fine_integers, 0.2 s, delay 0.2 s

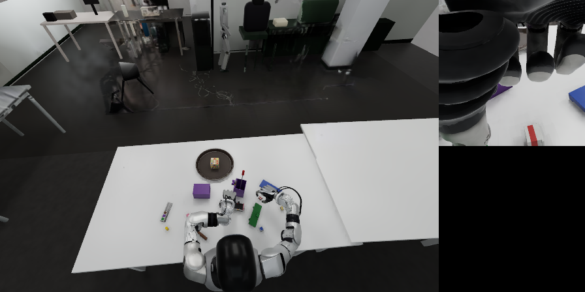R 336 -203 73, -10 30 -95, -85 -52 -8, 34, tips -8 -77 132, -9 -124 132, 4 -79 86, 19 -84 84, 33 -87 74. L 329 -33 84, 3 0 -100, 97 -24 3, 53, tips -16 65 137, -17 132 134, -1 79 85, 14 83 83, 28 83 77. Camera -73 42 1062, 64 -2 -77, -6 -100 -2
33580,-20319,7333,-25417,13951,3503,3369,-789,-7721,13213,-855,-12401,13152,383,-7938,8594,1859,-8361,8380,3327,-8744,7367,32938,-3264,8419,24524,19250,371,5333,-1571,6516,13730,-1717,13219,13433,-100,7919,8509,1388,8261,8323,2833,8281,7669

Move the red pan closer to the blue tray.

35590,-21308,5694,-27629,13440,1136,3144,-790,-7717,13214,-856,-12407,13153,384,-7937,8601,1860,-8360,8386,3327,-8745,7367,32929,-3264,8404,24520,19235,391,5750,-1567,6526,13729,-1709,13192,13437,-100,7919,8509,1388,8261,8325,2833,8281,7669
